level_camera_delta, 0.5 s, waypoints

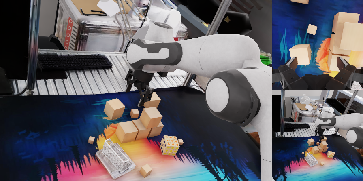R 194 676 903, -2 100 0, 58 1 -82, 85. Camera 822, 17 57 80, 96 -29 0

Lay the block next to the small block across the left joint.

R445553534500491498499
